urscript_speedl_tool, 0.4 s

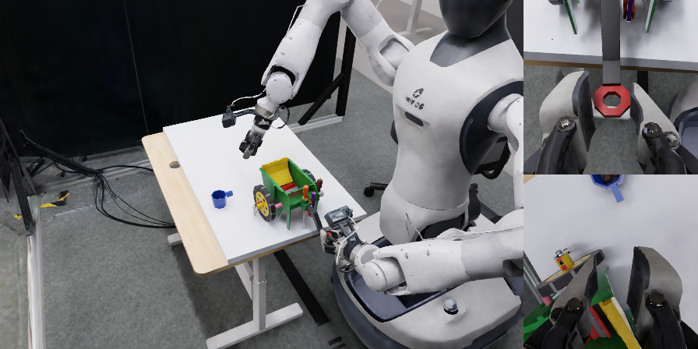R -50 789 1072, -42 88 -19, 0 21 98, 24. L 190 891 819, -45 36 82, 87 0 49, 28. Camera 971, 0 63 78, 100 0 0

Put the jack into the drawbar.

speedl(in_tool([0.024, 0.065, 0.077, 0.41, 0.42, -0.44]), a=5) # right
rq_move(207) # right
speedl(in_tool([0.000, 0.000, 0.000, 0.00, 0.00, 0.00]), a=5) # left
rq_move(255) # left
